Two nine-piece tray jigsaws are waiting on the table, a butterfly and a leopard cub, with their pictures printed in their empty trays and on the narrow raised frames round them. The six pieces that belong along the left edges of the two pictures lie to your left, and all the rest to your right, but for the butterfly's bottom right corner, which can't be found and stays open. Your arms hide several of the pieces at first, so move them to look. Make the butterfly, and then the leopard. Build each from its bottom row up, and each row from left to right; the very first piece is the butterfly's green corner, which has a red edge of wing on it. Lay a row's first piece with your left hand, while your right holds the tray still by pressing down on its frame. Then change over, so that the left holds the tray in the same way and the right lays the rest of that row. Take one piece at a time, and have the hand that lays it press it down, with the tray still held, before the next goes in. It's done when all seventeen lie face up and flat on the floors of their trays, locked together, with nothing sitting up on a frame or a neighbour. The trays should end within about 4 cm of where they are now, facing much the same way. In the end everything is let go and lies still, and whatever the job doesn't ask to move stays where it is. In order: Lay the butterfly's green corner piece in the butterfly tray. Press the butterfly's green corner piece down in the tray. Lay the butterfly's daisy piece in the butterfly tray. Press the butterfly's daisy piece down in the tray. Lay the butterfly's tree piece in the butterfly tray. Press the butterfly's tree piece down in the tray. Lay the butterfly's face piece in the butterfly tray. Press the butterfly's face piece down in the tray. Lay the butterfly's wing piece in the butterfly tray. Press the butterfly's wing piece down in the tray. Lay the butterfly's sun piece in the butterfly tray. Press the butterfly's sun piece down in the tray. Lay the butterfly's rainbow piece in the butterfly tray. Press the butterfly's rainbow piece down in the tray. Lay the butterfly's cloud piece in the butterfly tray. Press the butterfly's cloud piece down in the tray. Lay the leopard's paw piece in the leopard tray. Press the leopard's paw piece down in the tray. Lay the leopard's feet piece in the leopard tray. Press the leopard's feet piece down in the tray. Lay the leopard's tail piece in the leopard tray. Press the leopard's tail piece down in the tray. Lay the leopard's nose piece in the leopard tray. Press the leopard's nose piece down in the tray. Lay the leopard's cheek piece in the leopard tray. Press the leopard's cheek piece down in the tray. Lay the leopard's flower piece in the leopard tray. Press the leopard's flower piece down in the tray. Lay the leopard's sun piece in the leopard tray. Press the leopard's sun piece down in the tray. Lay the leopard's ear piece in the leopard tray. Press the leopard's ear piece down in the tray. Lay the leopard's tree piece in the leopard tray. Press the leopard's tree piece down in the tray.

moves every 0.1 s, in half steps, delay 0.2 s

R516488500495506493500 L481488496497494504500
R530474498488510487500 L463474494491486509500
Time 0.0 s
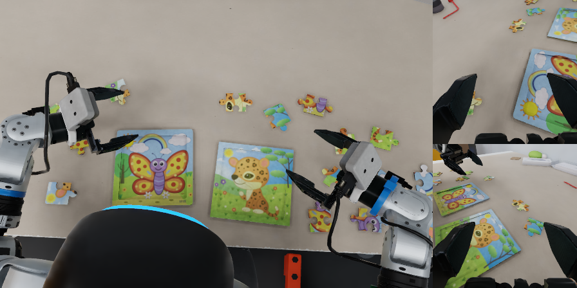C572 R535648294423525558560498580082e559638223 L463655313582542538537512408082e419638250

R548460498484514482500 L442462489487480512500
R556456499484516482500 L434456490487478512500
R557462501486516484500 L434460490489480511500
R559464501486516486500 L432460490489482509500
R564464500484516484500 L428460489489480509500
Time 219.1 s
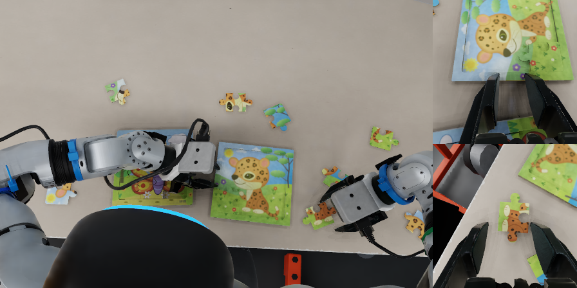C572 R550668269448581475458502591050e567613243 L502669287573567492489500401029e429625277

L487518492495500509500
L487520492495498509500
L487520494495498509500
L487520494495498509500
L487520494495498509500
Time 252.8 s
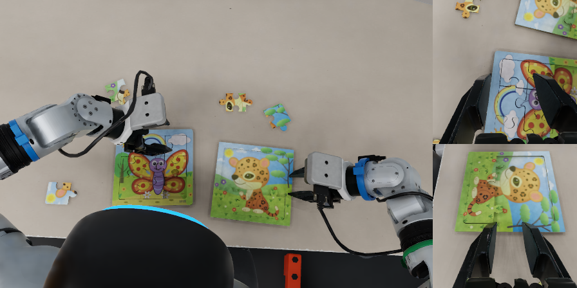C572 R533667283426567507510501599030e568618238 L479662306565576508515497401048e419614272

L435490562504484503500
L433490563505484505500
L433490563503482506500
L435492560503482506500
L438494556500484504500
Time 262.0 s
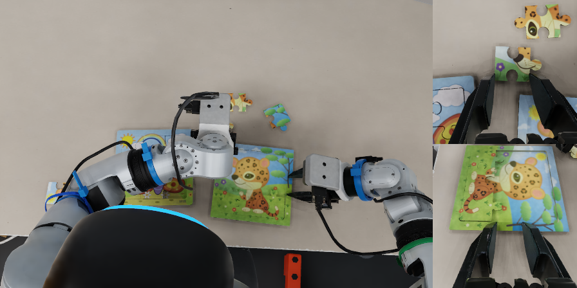C572 R533670283426567507509500600030e567620239 L501670312502583556600502495039e456639276

R504516487492502497500 L506498499502502500506
R504516487492500497500 L506500497
R504516487492500497500
R504516487494502497500
R504516487494502497500 L502490498
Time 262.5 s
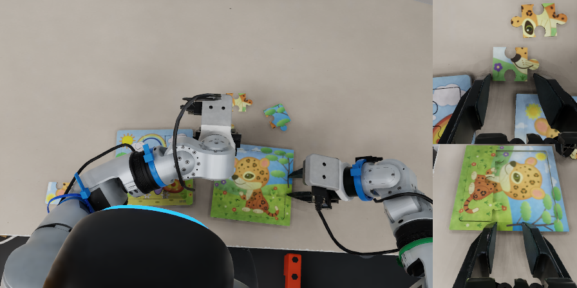C572 R533670283426567507509500600030e567620239 L501670311502582557600501494050e457639276

R504516487494500497500 L500478498
R504516487492500497500 L500474496496512499500
R504516487492500497500 L501482492494522499500
R504516487494502497500 L501492492494536499500
R504516487494502497500 L502494500498544498500
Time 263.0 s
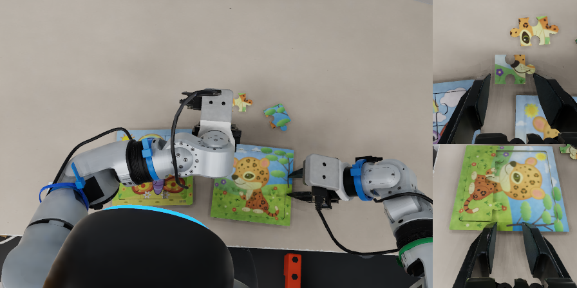C572 R533670283426567507509500600030e567620239 L501666312504581558600502490050e454634280

R504516487494502497500 L499496504498548498500
R504516487492502497500 L499496504498548498500
R504516487492502497500 L498496502498548498500
R504516487492502497500 L498496502498548498500
R504516487492502497500 L500494504500548498500e482488502
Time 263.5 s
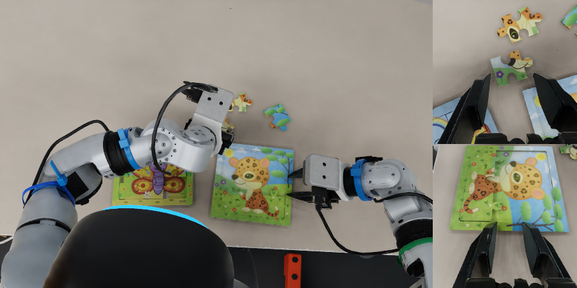C572 R533670283426567507509500600030e567620239 L501666312522583552591501459050e448632281

R504516487492502497500 L499496506500546500500e486492502
R504516487492502497500 L495496511500546500500
R504516487492502497500 L489496511500546500500
R504516487492502497500 L490496513502544500500
R504516487492502497500 L491500509502544502500
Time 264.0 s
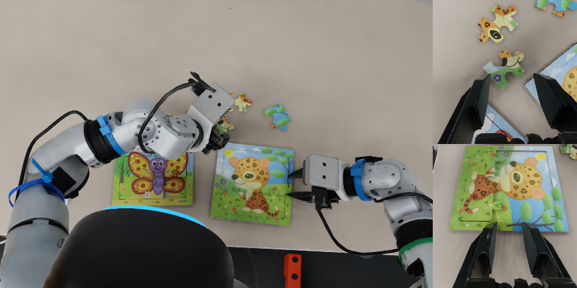C572 R533670283426567507509500600030e567620239 L502666311541583538569499428050e444628282

R504516487492502497500 L493500509500544502500
R504516487492502497500 L491500511500544502500
R504516487492502497500 L492498513500544500500
R504516487492502497500 L492498513502544500500
R504516487492502497500 L492498513502544500500
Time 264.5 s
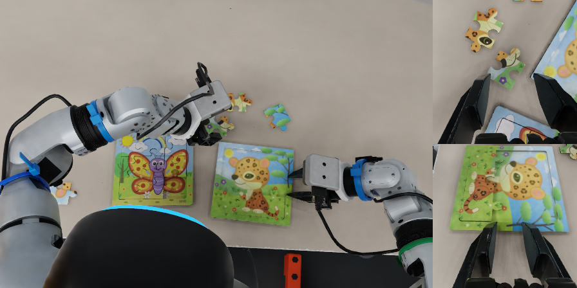C572 R533670283426567507509500600030e567620239 L501666312551583521540499408050e441621284

R504516487494502497500 L494498513502546498500
R504516487494502497500 L492496515502546498500
R504516487492502497500 L492496515504544498500
R504516487492500497500 L494498515504536500500
R504516487492502497500 L497502512504528500500
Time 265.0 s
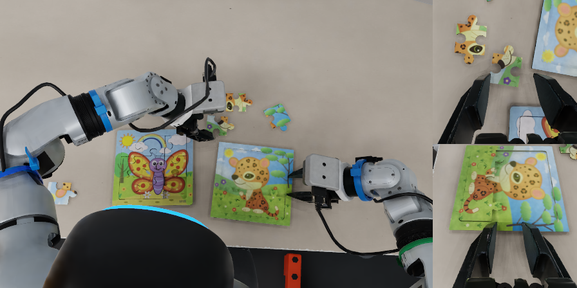C572 R533670283426567507509500600030e567620238 L500666312556583501505498400050e441616286

R504516487494502497500 L497498512504514498500
R504516487494502499500 L497494512
R504516487492500497500 L499492512
R504516487492500497500 L497492512
R504516487492502497500 L497492510
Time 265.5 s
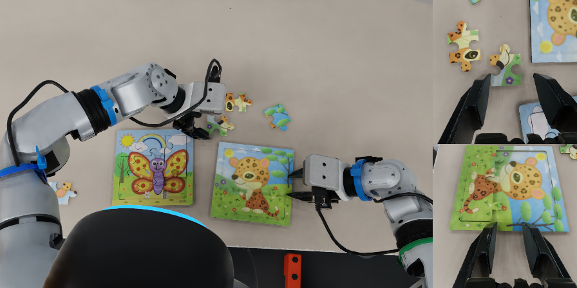C572 R533670283426567507509500600030e567620238 L500668312556583492487499401050e443616286

R504516487494502497500 L497492510
R504516487494502497500 L499492508
R504516487492502497500 L501494508
R504516487492502497500 L500496504
R504516487492502497500 L500496504
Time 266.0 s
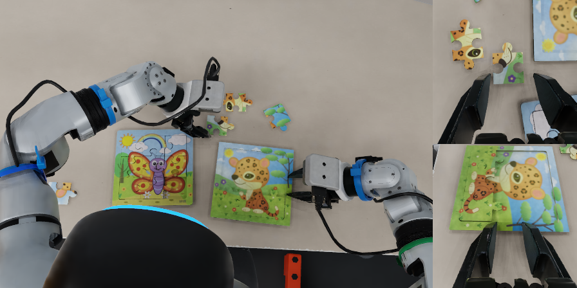C572 R533670283426567507509500600030e567620239 L499667313556583493488499401050e443616286

R504516487494502497500
R504516487492502497500
R504516487492502497500
R504516487492502497500
R504516487492502497500 L498504500
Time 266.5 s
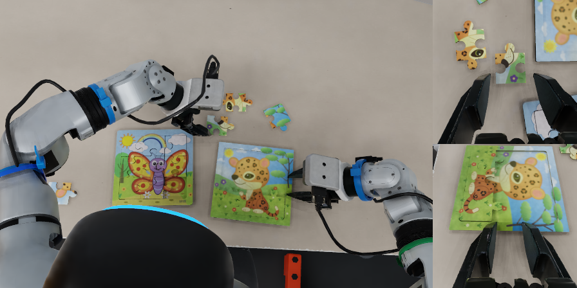C572 R533670283426567507509500600030e567620239 L499667314557582494489500401050e443616286

R504516487492502497500 L498510500498498500500
R504516487492502497500 L496518500498496502500
R504516487494502497500 L496526499
R504516487494502497500 L495530495
R504516487492502497500 L493532495499498504500
R504516487492500497500 L493524495
R504516487492500497500 L496516497
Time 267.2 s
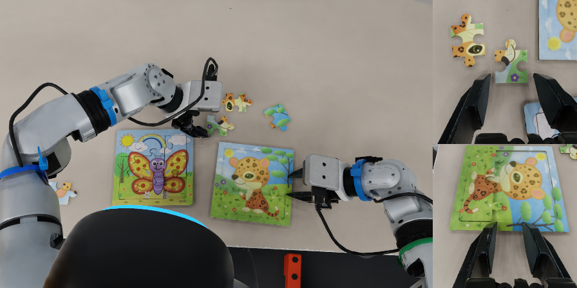C572 R533670283426567507509500600030e567620238 L499670314557582494491499400050e443617286

R504516487494502499500 L496512497498500502484
R504516487494502499500 L496512497498500502484
R504516487494502497500 L495512495498500502491
R504516487492502497500 L495512493
R504516487492502497500 L495512493
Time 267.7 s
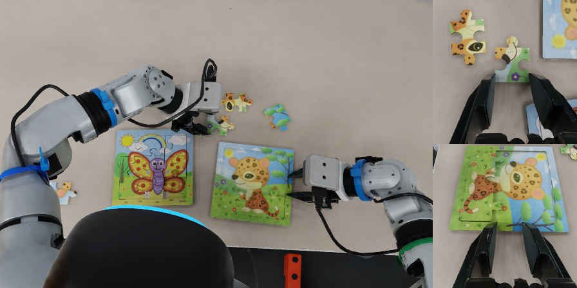C572 R533670283426567507509500600030e567620238 L499671314557582495492499400038e443618286

R504516487492502497500 L495512495
R504516487492502497500 L498500496498500502506
R504516487492502497500 L500490498
R504516487492502497500 L500480498
R504516487492502497500 L500468500
R504516487492502497500 L504472501
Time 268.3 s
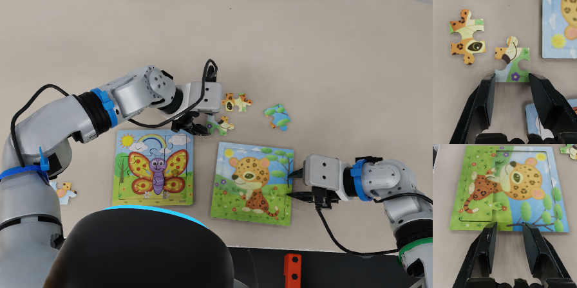C572 R533670283426567507509500600030e567620238 L499671314556583494492499400038e443618286

R504516487492502497500 L506480501
R504516487492502497500 L508486501
R504516487492502497500 L506486501
R504516487492502497500 L506486503
R504516487492502497500 L506486503503500496500
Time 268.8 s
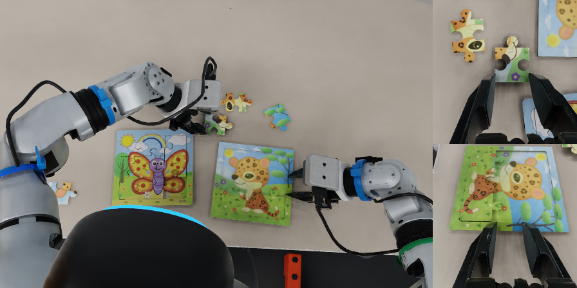C572 R533670283426567507509500600030e567620238 L498669314554584494492498400038e443616286

R504516487492502497500 L506490503
R504516487492502497500 L504494501
R504516487492502497500 L502496502
R504516487492502497500
R504516487492502497500
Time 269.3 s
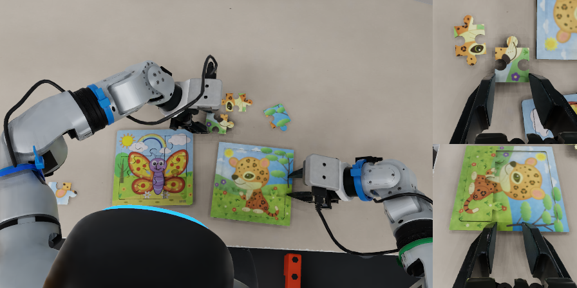C572 R533670283426567507509500600030e567620238 L499667314556583494491499400038e443616286

R504516487492502497500
R504516487492502497500
R504516487492502497500 L505488477
R504516487494502497500 L511474454500502500500
R504516487492502497500 L515476428
R504516487492502497500 L522484417
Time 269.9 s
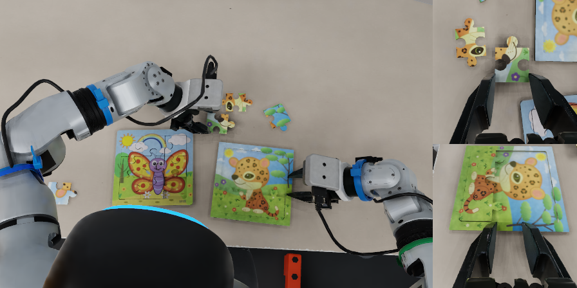C572 R533670283426567507509500600030e567620238 L499666312556583496492500400038e442615286

R504516487492500497500 L522492415
R504516487492500497500 L516496432
R504516487494500497500 L509508444
R504516487494502497500 L508516453498502500500
R504516487494502497500 L507520457
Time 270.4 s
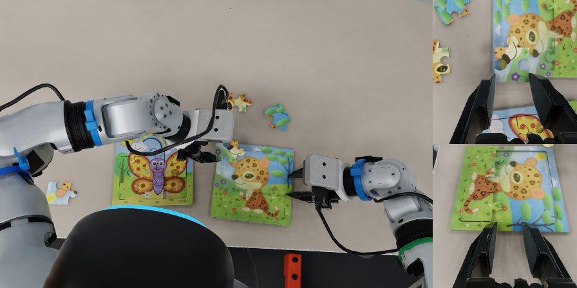C572 R533670283426567507509500600030e567620239 L503662298556583495490500400038e438614285

R504516487492502497500 L510516463
R504516487492502497500 L508514469
R504516487492502497500 L505512475
R504516487492502497500 L504512479
R504516487492502497500 L504514481
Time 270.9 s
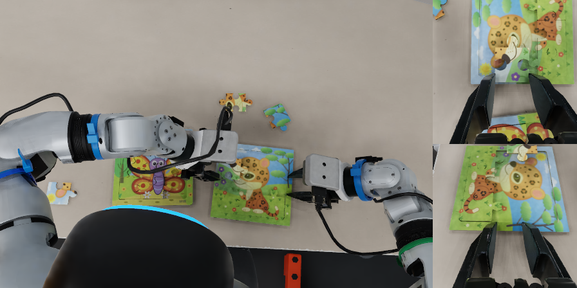C572 R533670283426567507509500600030e567620239 L505665290556583495490500401038e438617285

R504516487492502497500 L504514479
R504516487492502497500 L504516479
R504516487492502497500 L502514482
R504516487492502497500 L502510486
R504516487494502497500 L499508490
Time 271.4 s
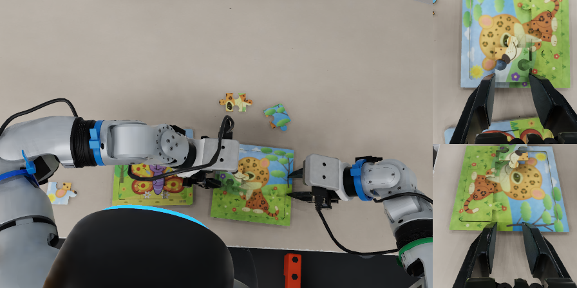C572 R533670283426567507509500600030e567620239 L505667288557582495490501400038e439619284

R504516487492502497500 L499508490
R504516487492502497500 L499508492
R504516487492502497500 L499508492
R504516487492500497500 L499504494
R504516487494502497500 L500502496
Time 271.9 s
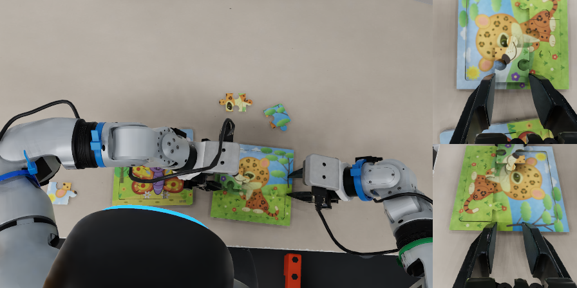C572 R533670283426567507509500600030e567620238 L505667287556582494490500401038e439619284

R504516487494502497500
R504516487494500497500
R504516487492500497500
R504516487492500497500
R504516487492502497500
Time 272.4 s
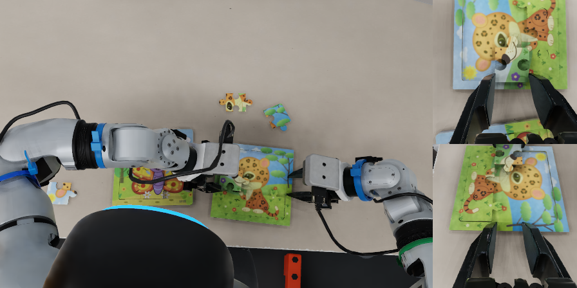C572 R533670283426567507509500600030e567620238 L505668286556583494490499401038e439620284

R504516487494502497500
R504516487494502497500 L502498500
R504516487492502497500 L502494500
R504516487492502497500 L502500500
R504516487492502497500 L502506502
R504516487492502497500 L502510504
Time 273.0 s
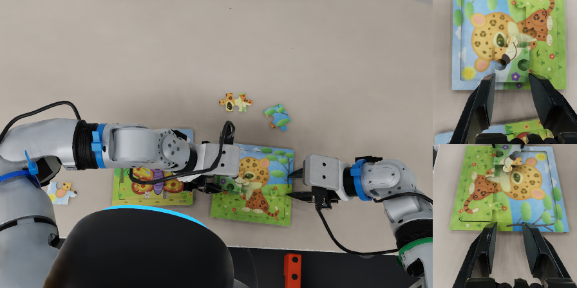C572 R533670283426567507509500600030e567620239 L505668286556583493489499401038e439620284

R504516487492502497500 L500510504
R504516487492502497500 L499506506
R504516487492502497500 L500502504
R504516487492502497500 L500500504
R504516487492502497500 L500500504
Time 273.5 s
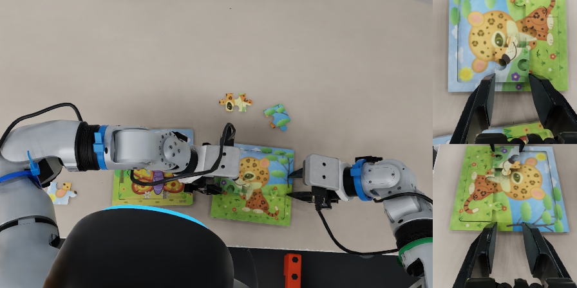C572 R533670283426567507509500600030e567620239 L506669286556582493489499401038e439620284

R504516487492502497500 L499500504
R504516487494502497500 L499500504
R504516487494502497500
R504516487492502497500
R504516487492500497500
R506516487492500497500
R504516487494502497500
R504516487494502497500
